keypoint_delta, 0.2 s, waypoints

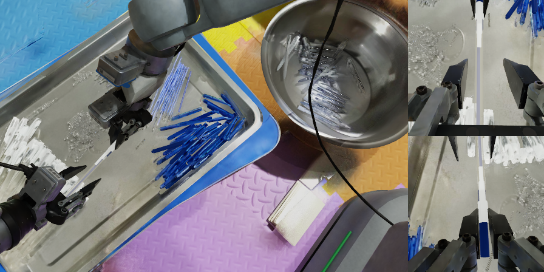R -171 658 152, -40 79 -47, -76 0 64, 11. L -215 650 90, 43 73 53, 77 0 -63, 38. Camera 734, 1 97 25, 100 -1 0

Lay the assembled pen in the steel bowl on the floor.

R540493536489500509505500496 L487463486503501498496500504
